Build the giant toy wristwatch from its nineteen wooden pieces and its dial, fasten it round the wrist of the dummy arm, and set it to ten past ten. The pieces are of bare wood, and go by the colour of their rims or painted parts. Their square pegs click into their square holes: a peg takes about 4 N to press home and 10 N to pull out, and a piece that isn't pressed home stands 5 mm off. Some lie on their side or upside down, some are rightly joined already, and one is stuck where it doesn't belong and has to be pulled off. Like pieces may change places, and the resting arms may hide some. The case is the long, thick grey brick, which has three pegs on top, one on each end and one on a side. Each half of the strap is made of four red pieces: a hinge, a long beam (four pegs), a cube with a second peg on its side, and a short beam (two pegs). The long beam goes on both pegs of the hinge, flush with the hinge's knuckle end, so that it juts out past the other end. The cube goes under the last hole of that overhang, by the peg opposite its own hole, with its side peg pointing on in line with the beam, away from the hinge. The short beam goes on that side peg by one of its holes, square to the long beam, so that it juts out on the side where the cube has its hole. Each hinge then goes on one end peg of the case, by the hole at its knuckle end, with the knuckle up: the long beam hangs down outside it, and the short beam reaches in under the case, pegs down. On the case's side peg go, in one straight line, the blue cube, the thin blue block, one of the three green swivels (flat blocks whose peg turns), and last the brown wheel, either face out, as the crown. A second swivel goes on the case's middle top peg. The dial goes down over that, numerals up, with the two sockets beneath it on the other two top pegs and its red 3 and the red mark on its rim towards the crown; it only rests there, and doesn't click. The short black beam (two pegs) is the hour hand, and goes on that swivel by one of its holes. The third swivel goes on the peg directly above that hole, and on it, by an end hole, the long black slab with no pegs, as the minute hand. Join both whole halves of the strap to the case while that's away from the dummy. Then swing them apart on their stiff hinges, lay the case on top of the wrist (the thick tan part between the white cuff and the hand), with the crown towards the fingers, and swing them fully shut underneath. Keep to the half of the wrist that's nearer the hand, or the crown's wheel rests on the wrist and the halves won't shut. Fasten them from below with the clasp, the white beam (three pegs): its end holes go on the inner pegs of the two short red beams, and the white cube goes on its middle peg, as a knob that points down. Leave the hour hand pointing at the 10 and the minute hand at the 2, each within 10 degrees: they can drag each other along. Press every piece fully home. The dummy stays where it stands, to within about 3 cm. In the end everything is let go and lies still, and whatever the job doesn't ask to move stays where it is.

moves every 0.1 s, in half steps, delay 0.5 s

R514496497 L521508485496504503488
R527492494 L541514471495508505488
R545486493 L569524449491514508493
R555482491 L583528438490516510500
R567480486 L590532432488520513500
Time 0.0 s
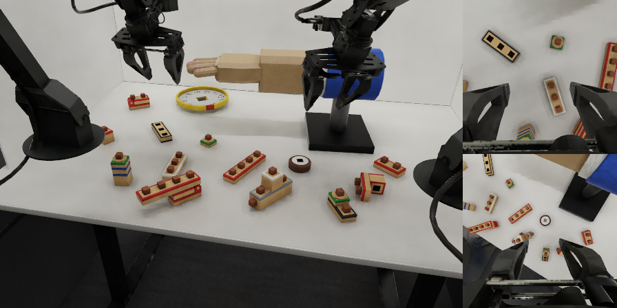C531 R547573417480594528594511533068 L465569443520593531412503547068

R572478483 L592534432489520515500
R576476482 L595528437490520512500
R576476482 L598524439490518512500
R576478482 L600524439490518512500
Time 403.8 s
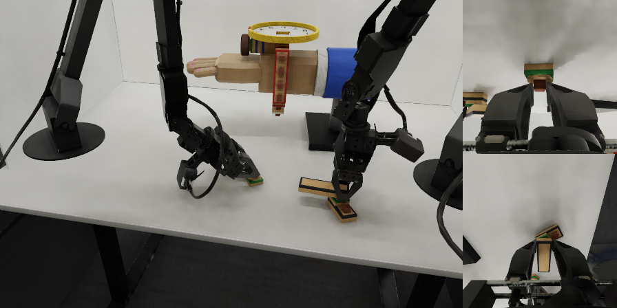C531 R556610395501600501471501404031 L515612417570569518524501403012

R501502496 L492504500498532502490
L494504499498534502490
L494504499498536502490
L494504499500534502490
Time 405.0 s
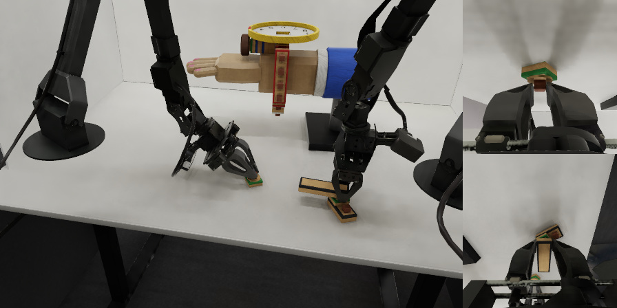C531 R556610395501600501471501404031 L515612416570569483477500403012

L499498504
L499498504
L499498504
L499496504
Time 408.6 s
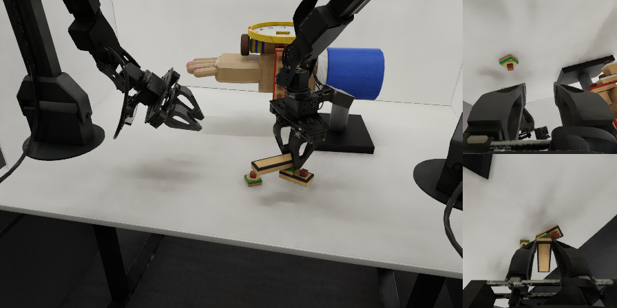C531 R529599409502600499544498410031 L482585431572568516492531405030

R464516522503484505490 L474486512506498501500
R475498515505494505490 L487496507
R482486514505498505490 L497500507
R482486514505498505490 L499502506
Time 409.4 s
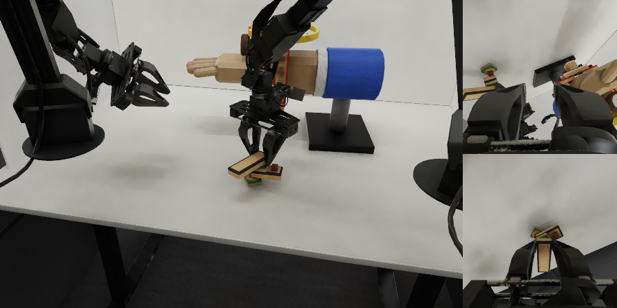C531 R517603415502600498571497430031 L467576436570564531500544410030

R496494503
R498494502
R498496502
hold
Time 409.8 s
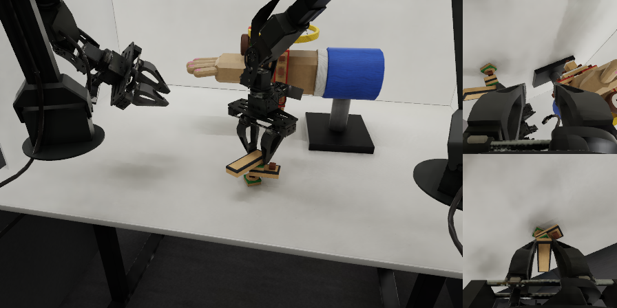C531 R515602416501600499572499430031 L467576436570564531500544410030

R498496502
hold
hold
R495498503503500504490
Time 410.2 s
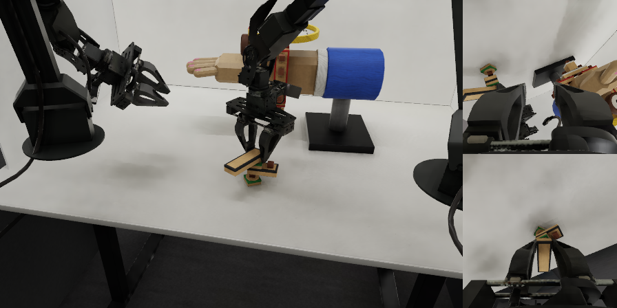C531 R515601417501600500572499431031 L467576436570564531499544410030

R493500506503498504490
R491502506
R496504503
R498506502
R500508500
R500508500
R502508500
R500508498
R502508498
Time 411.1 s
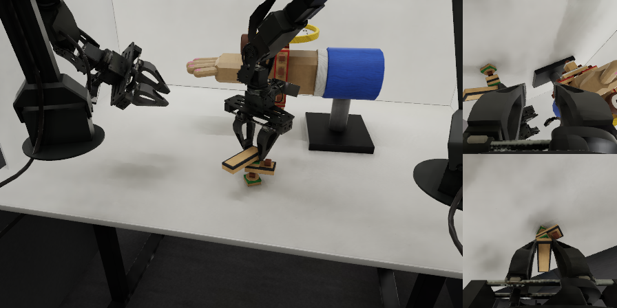C531 R514601417499600501572501431031 L467576436570564531499544410030

R502508500
R502506498
R502506498
R502504498
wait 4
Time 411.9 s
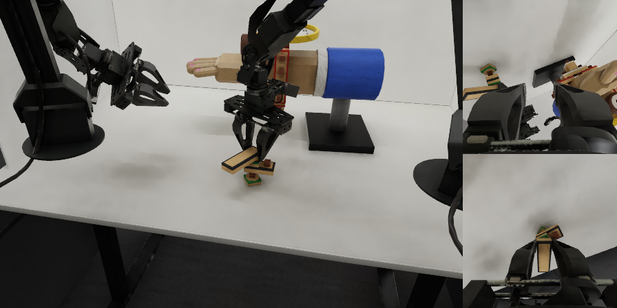C531 R514601418499600501573501431031 L467576436570564531499544410030

R502502500
hold
R502504500
R502506500
R502504500
R502504500
R502502500
R502504500
R502504498
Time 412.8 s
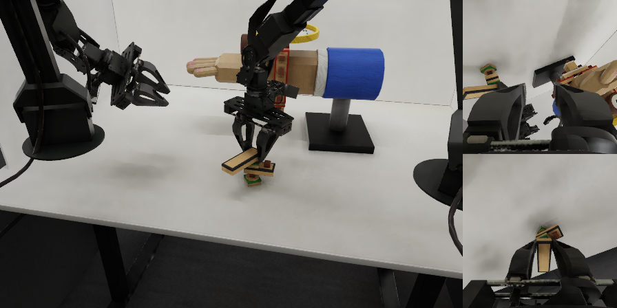C531 R514602417499600501573501431031 L467576436570564531499544410030

R504504499
R504502499
R504502499
R504504497
R504504497
R505506497
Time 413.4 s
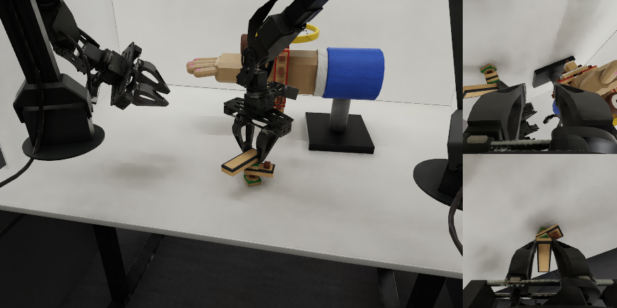C531 R514603418499600501573501431031 L467576436570564531499544410030

R504506497
R504504499
R504504497
R504504497
R505504497
R504504497
R504504497
R504504497
R504504497
R504504497
R504498497
R504492497
R505492497498502500490
R505492497498504500490
R504492497
R502494500
R502496500
R500494502
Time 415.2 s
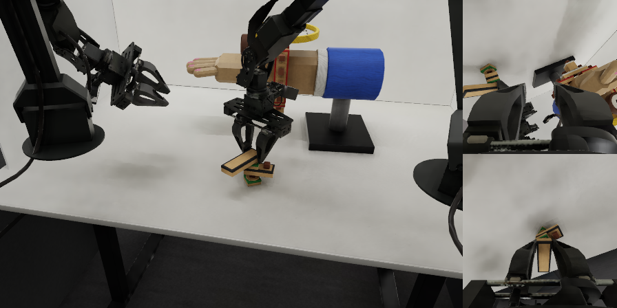C531 R514603417499600501573501431031 L467576436570564531499544410030

R500496502
R499496504
R500496502
hold
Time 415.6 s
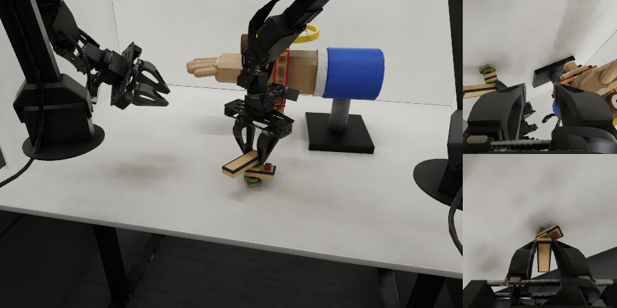C531 R514603417500600500573500431031 L467576436570564531499544410030

R500496502
R500496502
hold
R500498502
hold
R500500502
hold
R500502502
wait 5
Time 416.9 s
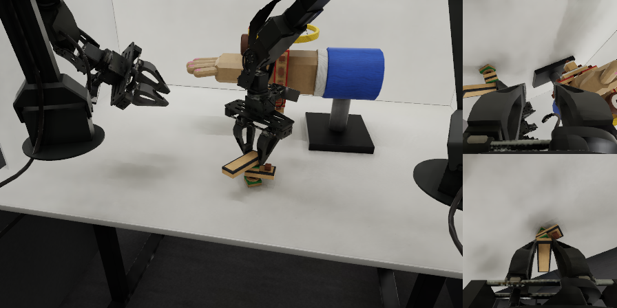C531 R514603417499600500572501431031 L467576436570564531499544410030

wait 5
R500502500
R500504500
R500508498
R500508498
R502510498
R502510498
R503514495
R505516493498498498490
R507516493
R507516493497500496490
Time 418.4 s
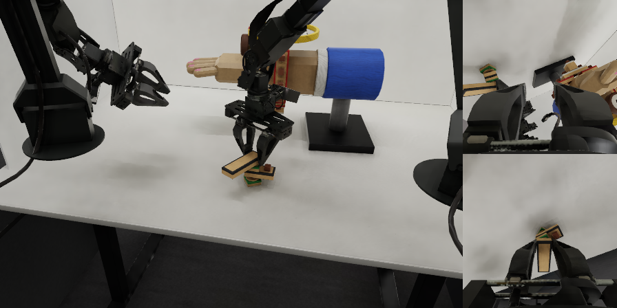C531 R514604417499600501572501431031 L467576436570564531499544410030

R508516490
R508518490495498495490
R510520490495498495490
R512522487495498495490
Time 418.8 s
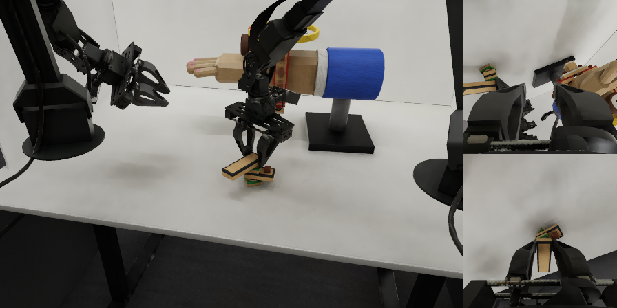C531 R514605417498600501572502430031 L467576436570564531499544410030

R500500500500500500490
R500500500
R504504497
R504504497
hold
R502500498
R502500498500500500522
R502500498500500500522
R502500498500500498519
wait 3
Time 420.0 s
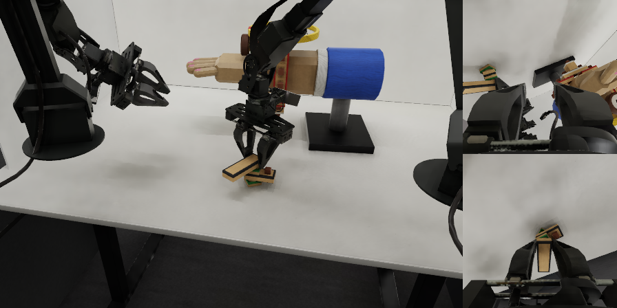C531 R514606417499600501572501430033 L467576436570564531499544410030

hold
R500474500500500502500
R500450500498502502500
R504448499497512513500
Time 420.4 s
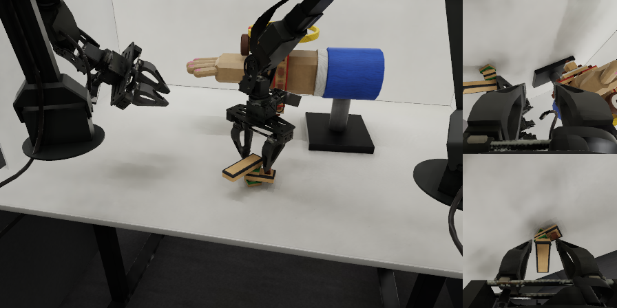C531 R515606416499600500572501430052 L467576436570564531499544410030

R504458501496524521500
R511476502495532527500
R512490500493534528500
R512496500493534528500
R510498500493534528500
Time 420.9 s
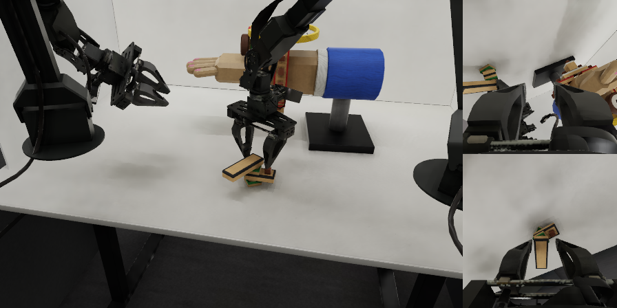C531 R515601415498600498570500429052 L467576436570564531499544410030

R512498498493534528500
R512500500493536528500
R512500500492536528500
R512500500492536528500
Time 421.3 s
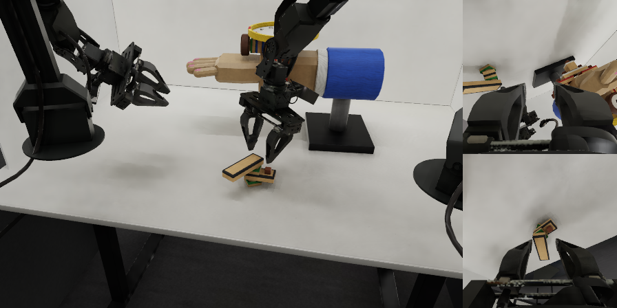C531 R517599415482598496554507416052 L467576436570564531499544410030

R512500498492536528494
R512500500493538528494
R512500498492538528500
R513500501492538528500
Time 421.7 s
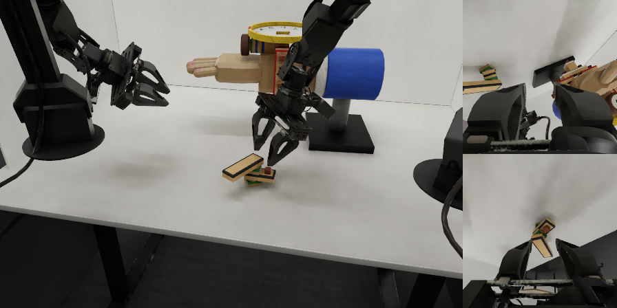C531 R519600414464593497532510406052 L467576436570564531500544410030

R515502501492538528500
R514502499492538528500
R514506497489538527500
R511510496489536525500
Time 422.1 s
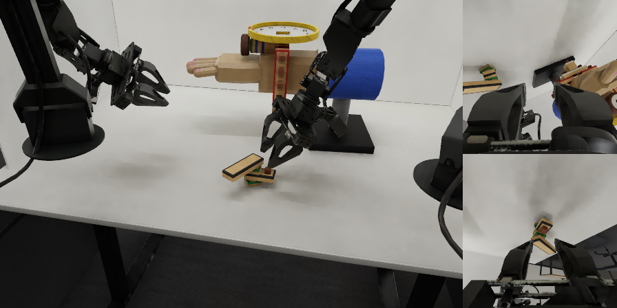C531 R521600414451587501514509401047 L467576436570564531500544410030

R502524498490530520500
R494538499491524518500
R494530499492516512500
R498518498495508505500
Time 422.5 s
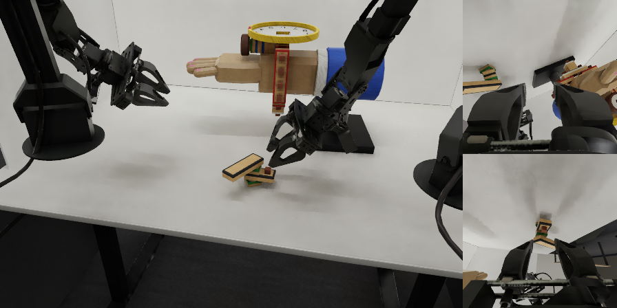C531 R523600414438578510492506401047 L467576436570564531500544410030

R501510496
R501508494
R500506492
R501506494
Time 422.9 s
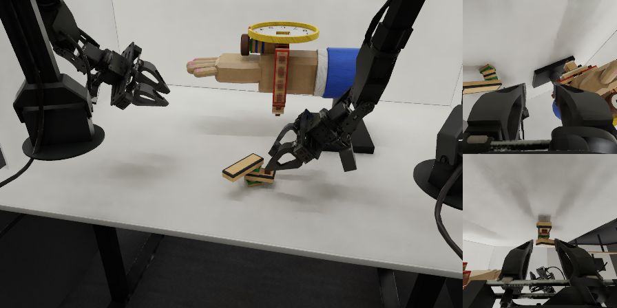C531 R522603415432571517477501403047 L467576436570564531500544410030

R503506493
R501504496
hold
hold
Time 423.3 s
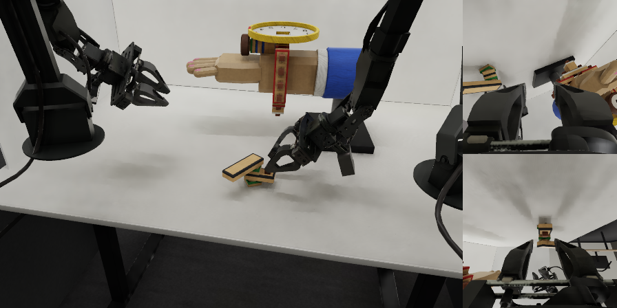C531 R522604415432571517476500403047 L467576436570564531500544410030

hold
hold
R490512502
R480522502
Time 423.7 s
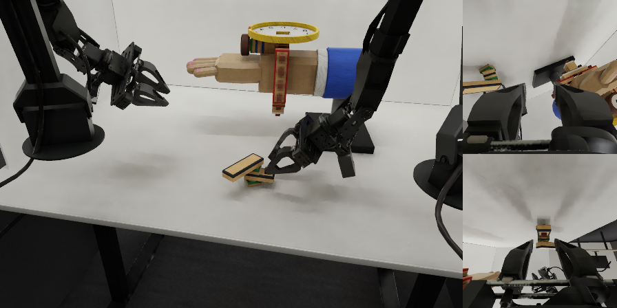C531 R523604414432571517476500403047 L467576436570564531500544410030

R474524501
R478514504
R480508510
R480508512
R480508510
R480506510
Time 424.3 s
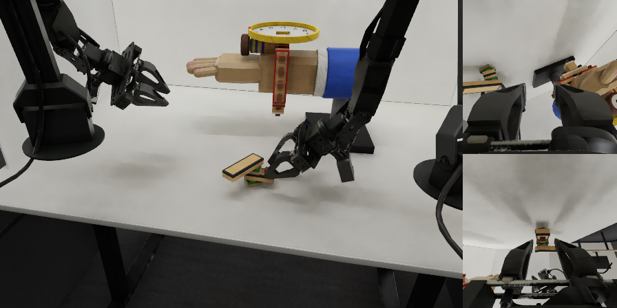C531 R521608413432572516476499403047 L467576436570564531500544410030

R480506510
R484502511
R484502510
R484504510
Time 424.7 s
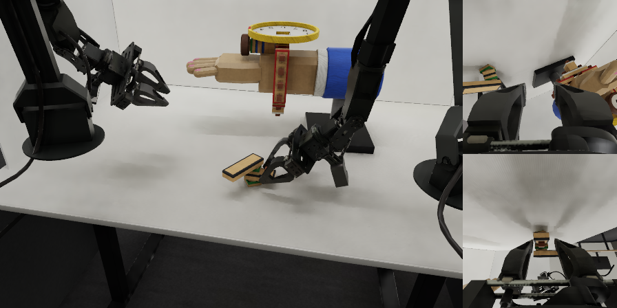C531 R519610413432572516475499403047 L467576436570564531500544410030

R486502509
R489498508
R491496508
R491494508
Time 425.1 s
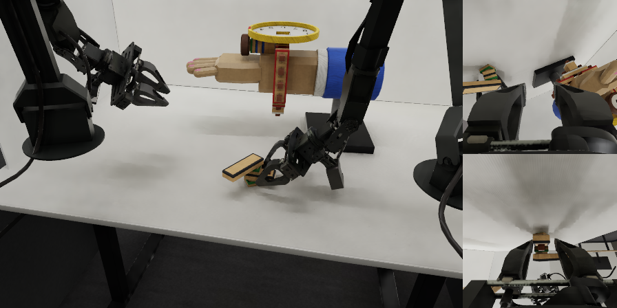C531 R518612414432572516475498403047 L467576436570564531500544410030

R491494508
R491496506
R491496506
R495498505
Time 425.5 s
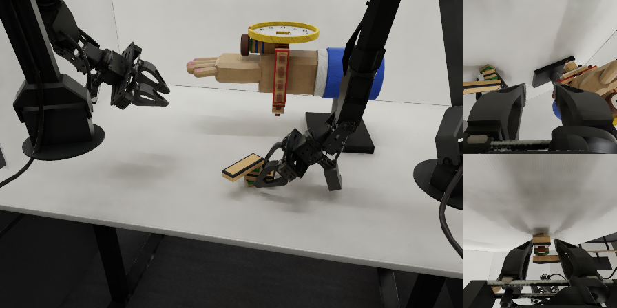C531 R517613414432572516475499403047 L467576436570564531499544410030

R498498502500500500460
R500500500500502500460
R500500500500502500467
R500500498500500500470
R502500498500500500470
R502500500500500500470
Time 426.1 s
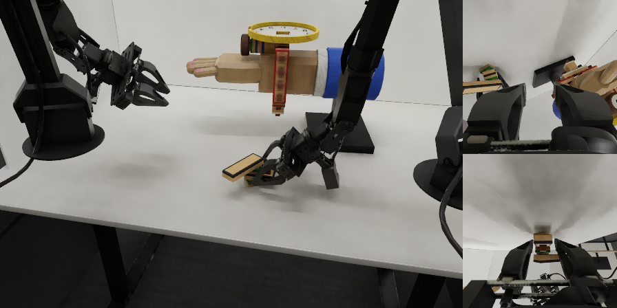C531 R516612415432571517476500403034 L467576436570564531499544410030

hold
hold
hold
hold
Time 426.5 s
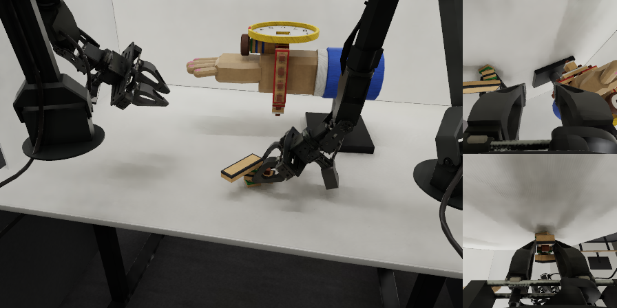C531 R516612415432571517476500403031 L467576436570564531499544410030

R500474500
R500448498
R500408502
R502386498
R504372499
R504370497
R507370503
R505366515505498497490
R512368538506502499490
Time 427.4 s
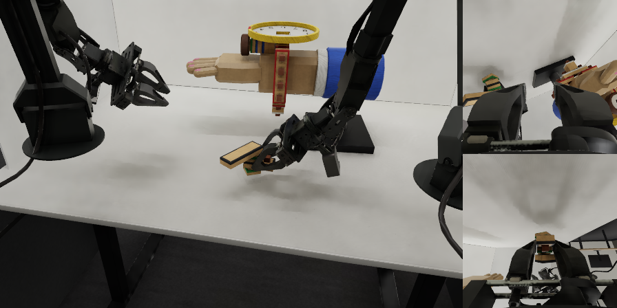C531 R515599416431571517474498403031 L467576436570564531499544410030

R516374560508506498490
R524380577506512499490
R528382584506514499490
R529384592506514499490
